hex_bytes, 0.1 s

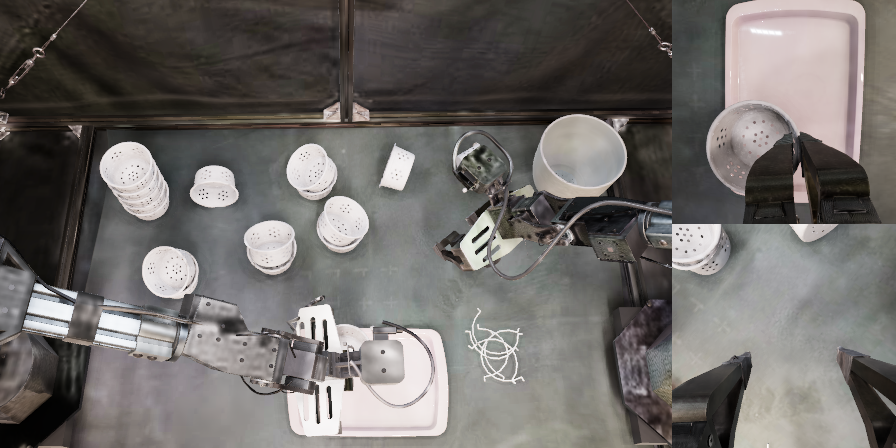R 167 899 371, -47 84 26, 73 20 66, 65. L 5 882 164, 39 92 7, 6 6 -100, 2. Camera 955, -1 92 40, 100 1 0

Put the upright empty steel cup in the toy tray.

8008008008008008000007FF81881B800800800FFF
